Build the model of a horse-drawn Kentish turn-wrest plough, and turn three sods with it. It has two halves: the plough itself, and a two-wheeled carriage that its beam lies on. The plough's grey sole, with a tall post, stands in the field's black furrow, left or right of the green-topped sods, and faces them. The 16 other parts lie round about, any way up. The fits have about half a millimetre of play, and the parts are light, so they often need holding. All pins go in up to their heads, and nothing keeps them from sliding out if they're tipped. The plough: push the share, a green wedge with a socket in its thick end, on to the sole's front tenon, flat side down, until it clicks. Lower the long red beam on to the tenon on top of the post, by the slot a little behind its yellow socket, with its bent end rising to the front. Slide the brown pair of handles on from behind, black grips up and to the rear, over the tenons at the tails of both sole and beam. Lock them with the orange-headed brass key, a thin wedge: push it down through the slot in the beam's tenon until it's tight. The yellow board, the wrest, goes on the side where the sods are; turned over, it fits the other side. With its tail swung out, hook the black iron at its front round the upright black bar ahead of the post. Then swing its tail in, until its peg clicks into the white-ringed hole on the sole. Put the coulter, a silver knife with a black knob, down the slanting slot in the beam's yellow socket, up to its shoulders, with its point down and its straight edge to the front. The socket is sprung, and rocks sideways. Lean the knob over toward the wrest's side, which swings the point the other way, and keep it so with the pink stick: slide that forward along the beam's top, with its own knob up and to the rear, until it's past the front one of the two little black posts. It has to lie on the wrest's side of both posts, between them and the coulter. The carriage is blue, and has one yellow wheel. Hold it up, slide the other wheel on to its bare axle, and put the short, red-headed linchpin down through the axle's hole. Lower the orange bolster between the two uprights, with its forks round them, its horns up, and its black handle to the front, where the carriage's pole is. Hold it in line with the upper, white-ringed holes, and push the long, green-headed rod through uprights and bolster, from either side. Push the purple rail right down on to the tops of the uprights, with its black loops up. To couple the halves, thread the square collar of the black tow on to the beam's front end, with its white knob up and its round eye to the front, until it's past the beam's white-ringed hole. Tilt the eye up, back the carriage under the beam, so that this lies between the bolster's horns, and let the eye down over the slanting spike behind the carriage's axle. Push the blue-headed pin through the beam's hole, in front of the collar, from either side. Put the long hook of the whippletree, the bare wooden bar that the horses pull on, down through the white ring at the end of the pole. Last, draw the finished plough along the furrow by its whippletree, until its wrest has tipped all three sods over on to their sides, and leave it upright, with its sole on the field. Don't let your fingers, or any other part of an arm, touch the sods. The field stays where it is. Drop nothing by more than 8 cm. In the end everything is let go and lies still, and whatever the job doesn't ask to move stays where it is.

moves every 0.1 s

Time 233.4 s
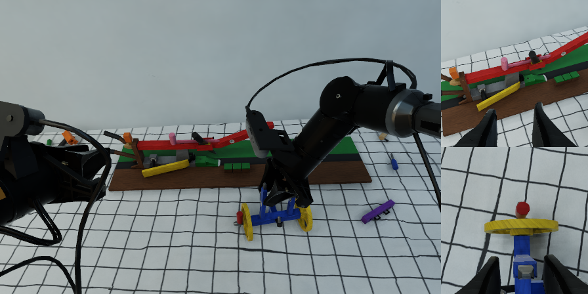C544 R516605330449585489484503599028 L456561319529546584594501466021

R497504500
R498503500
R498503499
R498502499
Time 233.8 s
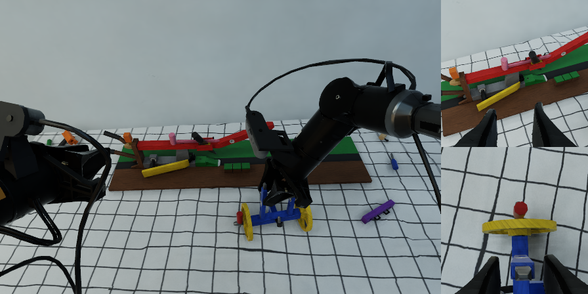C544 R516606330449585490484502599028 L456561319529546584594501466021

R498502499
R498501500
R499501500500500499478
R500500500500500500478
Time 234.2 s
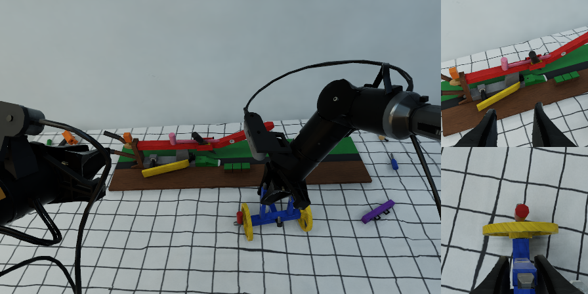C544 R515606329449586489483502599014 L456561319529546584594501466021

R500500500500500500490
R501500501500500500495
R501500501500501500495
R500500500500500500495
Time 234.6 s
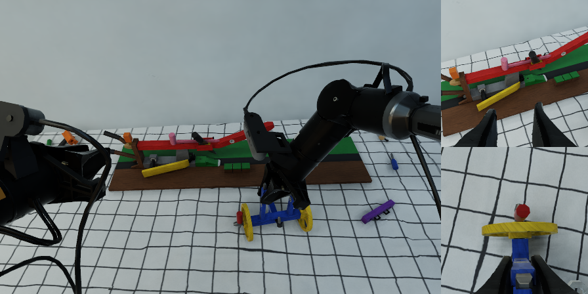C544 R515606329449586489483502599012 L456561319529546584594501466021

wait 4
R500488501501501500490 L484500504500493500500
R500477502503501501490 L469500509500486500500
R492474503503510501490 L464500509500485500500
R485472504504517502490 L468501506500486500500
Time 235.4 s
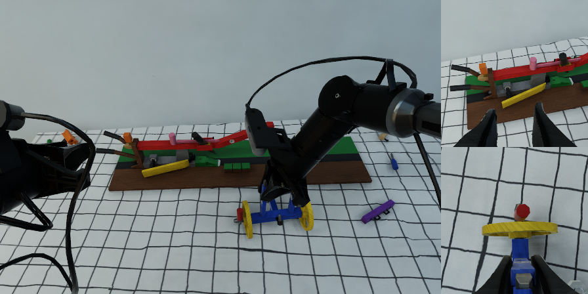C544 R515604330449586492490503599012 L447561321517546587598502480021

R475476506504529502490 L482501503500492500500
R469482508504536502490 L492501501500496499500
R467487508503541502490 L497501501
R467488509503543502490
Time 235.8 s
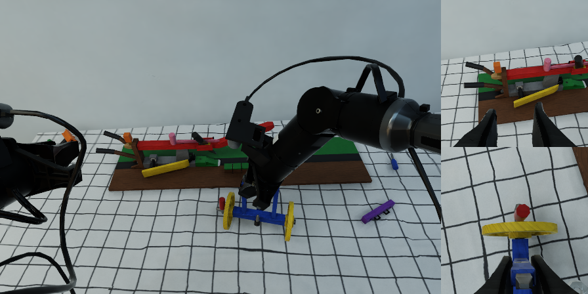C544 R505602331452587513529502596012 L444561322513545588599501484021

R467487510503544502490
R467485510503544503490
R466484513504544503490
R466484513504544504490
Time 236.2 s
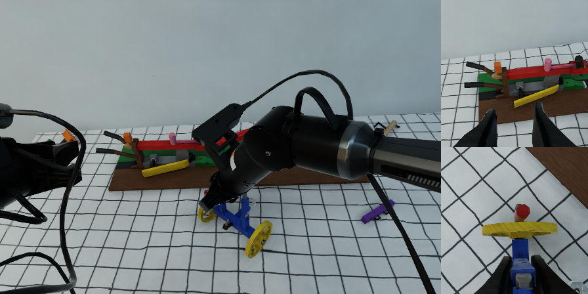C544 R494601332467588534571499570012 L444561322513545588599501485021

R468485512503543503490
R471486511503542502490
R478494509503533501490
R485502508503526501490
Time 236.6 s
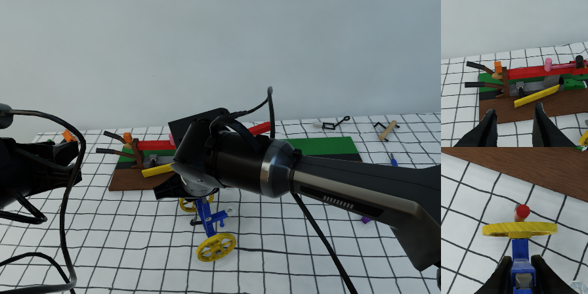C544 R485602334485588546594498534012 L444561322513545588599501485021

R493507506503515501490
R497509506503507501490
R499501505503502501490
R499497505503500501490
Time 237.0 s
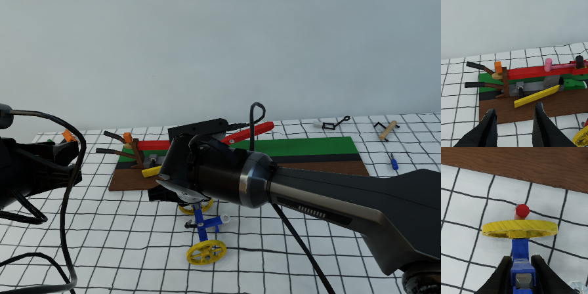C544 R483606335489587548597499524012 L444561322513545588599501485021

R500497504
R500497504
R501497504
R501497503
R501497503
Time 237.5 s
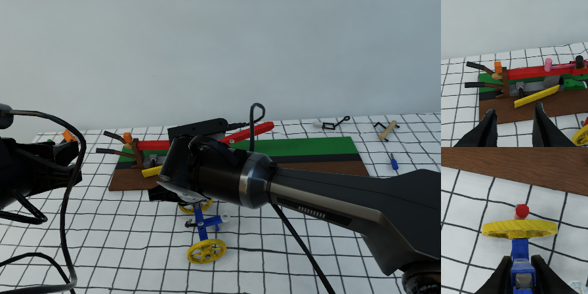C544 R483606335489587549597498525012 L444561322513545588599501485021

R501497502
R500497501
R500497501
R500497500
R500497500
R500497500
R500498500
R500498500
R500498500
R500498500
R500498500
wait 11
R499502501
R499505501501500500490
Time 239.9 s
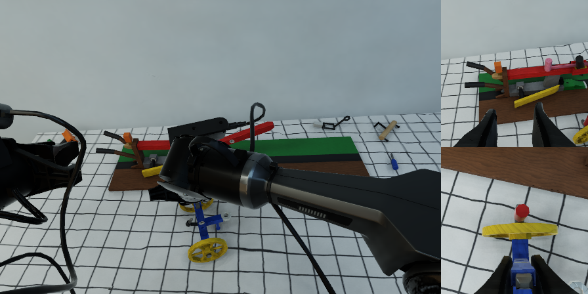C544 R484605336489586549597498525012 L444561322513545588599501485021

R499505501
R499505501
R499506500
R499506499
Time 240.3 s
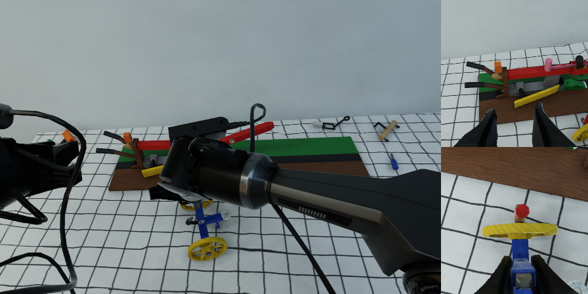C544 R484605336489586550597498524012 L444561322513545588599501485021

R499505499
R499503499
R499503499
R499503500
R500503500500500500514
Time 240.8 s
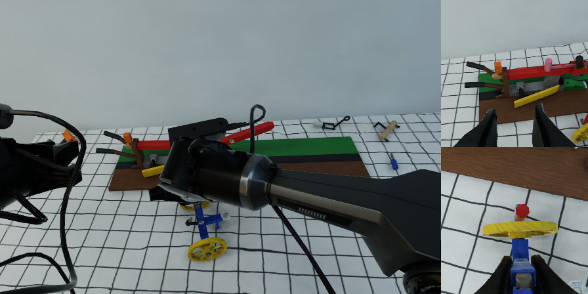C544 R483606336489586551597498525013 L444561322513545588599501485021

R500503500500500500512
R500502500500500500508
R501502499
R501502499
R501502499
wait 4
R502491494 L497499515497497498500
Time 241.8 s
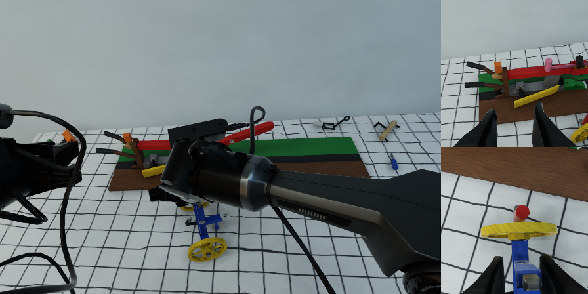C544 R483606336488585551597498525023 L444561322513545588599501485021

R503482489 L495497529494494495500
R519471485503499500500 L490497549492490491500
R532462481506498502500 L486503564489488487500
R549460483510497504500 L481511570489487485505
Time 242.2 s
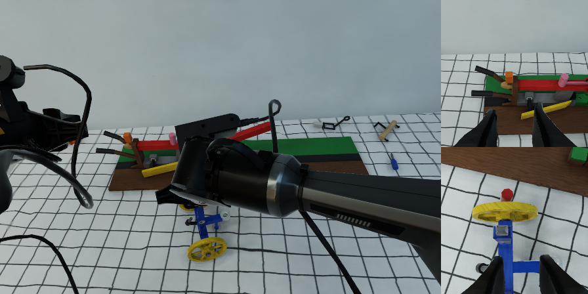C544 R488600331489585552596497526023 L440560334507551586600495495021

R557461487514496506500 L478516570489487485505
R560462488516495507500 L474523567490487486505
R562463490516495507500 L471526564491487487500
R562462490516496507500 L467531559492487487500
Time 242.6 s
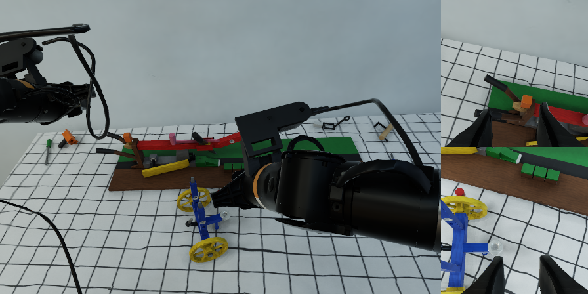C544 R511586325480573565595498531023 L430570360502563578597479514028

R563462490516496506500 L465535556493487486500
R563462489516495506500 L462539552493487487500
R564462489517495506500 L461542549494487487500
R561464488516494504500 L460545544494487487505
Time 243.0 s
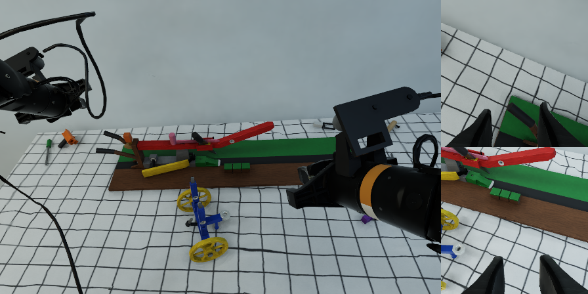C544 R533574321472559575594500535023 L417584377499569572590469531029

R558465488516494503500 L459548540495487487500
R549470489513495503500 L457550535495487488500
R541474490511495503500 L457552532495487488500
R530480492509496502500 L458552526496487488500
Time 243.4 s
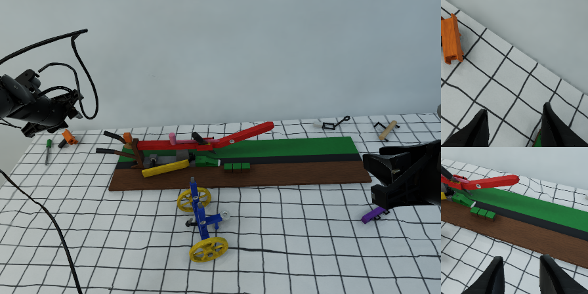C544 R551565317467548581592499539023 L403602388498574567580461546032

R521484493508496501500 L459552522497487488500
R511489496505497501500 L465547516497489490500
R503493498504498501500 L469541513498491491500
R499494500503498501500 L477531509499493493500
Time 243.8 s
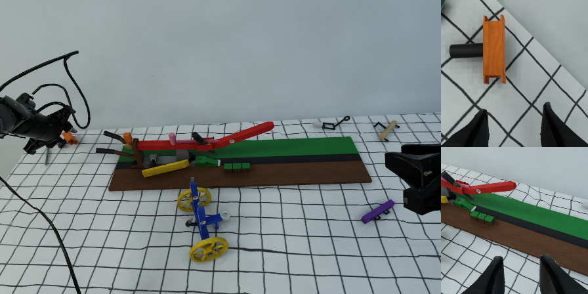C544 R555562316464544582591497542023 L391618393497577563569456557032

R500495501 L483524507499494494500
R500495501 L491513505500497496500
R500495501 L496505504
R500496501 L499501502
